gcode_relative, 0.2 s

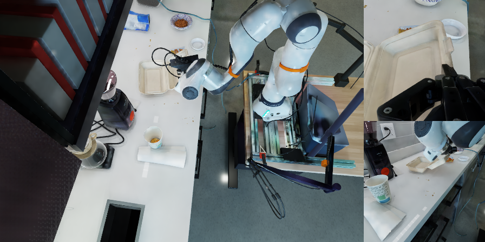R 459 -108 122, 8 -86 -50, -97 -18 16, 2. Camera 407 732 1114, 5 -45 -89, -100 -9 -1

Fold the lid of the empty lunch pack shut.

G91 G1 X13.6 Y2.8 Z14.3 A-1.4 B8.2 C0.1 S0.0
